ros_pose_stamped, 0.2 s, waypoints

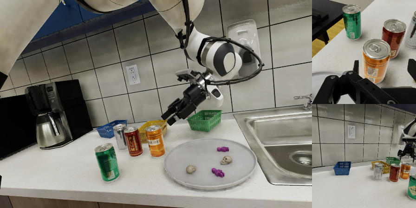R 507 -88 119, -44 76 -47, 86 50 0, 78. Camera -39 -269 287, 92 34 -17, 31 -93 -20
pose: {position: {x: 0.5074, y: -0.0883, z: 0.1190}, orientation: {x: -0.428, y: -0.742, z: -0.257, w: 0.448}}
gripper: {position: 0.0784}

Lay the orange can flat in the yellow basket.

pose: {position: {x: 0.5053, y: -0.0854, z: 0.1108}, orientation: {x: -0.428, y: -0.742, z: -0.257, w: 0.448}}
